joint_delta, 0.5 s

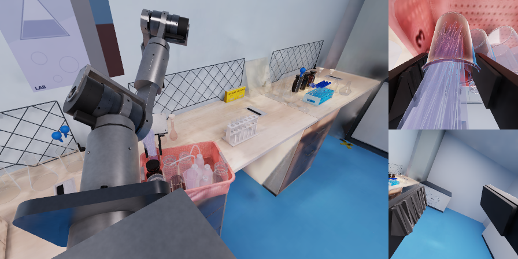R joints 122 13 22 -114 98 140 20, 219 -512 741, 99 6 12, 0 -89 46, 72. L joints -47 26 -46 92 -19 66 -1, 246 624 133, -20 -52 -83, 94 -34 -1, 48. Base. Head 55 35. Camera 56 46 665, 47 67 -57, 82 -57 0

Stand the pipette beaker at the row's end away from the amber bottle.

L473531552504481534520494 B500500500 E499500
